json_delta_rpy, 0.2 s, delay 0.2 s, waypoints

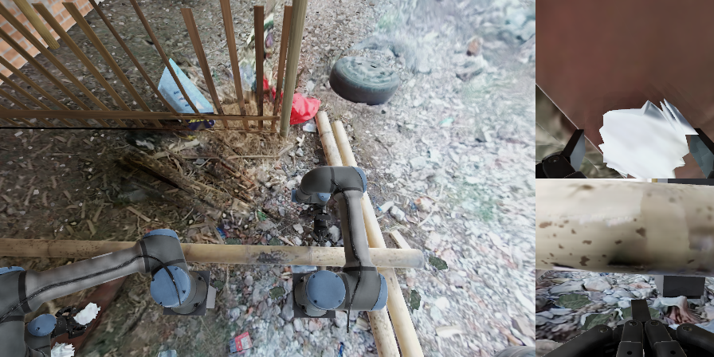R 262 -373 93, -100 3 1, 3 100 0, 1. L -92 802 82, 31 -28 -91, 66 75 -1, 88. Camera -81 -46 1445, 50 -1 -87, 2 -100 2

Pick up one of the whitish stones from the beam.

{"right": {"position": {"x": 0.4, "y": 0.6, "z": 0.9}, "rotation": {"roll": -0.4, "pitch": 0.1, "yaw": 0.1}, "grip": 0.00}, "left": {"position": {"x": 0.4, "y": -0.2, "z": -4.1}, "rotation": {"roll": -0.1, "pitch": -0.1, "yaw": 0.1}}}
